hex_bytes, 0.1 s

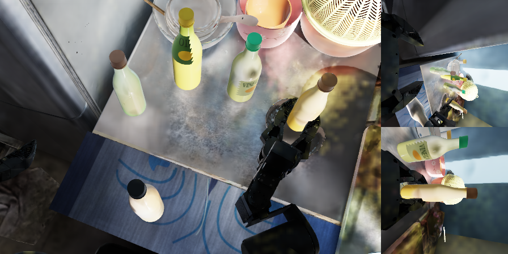R 249 758 313, 50 12 86, 87 0 -50, 42. L -297 618 231, 46 58 67, 82 0 -57, 108. Camera 850, 0 94 34, 100 0 0

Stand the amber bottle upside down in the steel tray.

85E80F7D882A7EF7C0FFF7FB805820800800800000
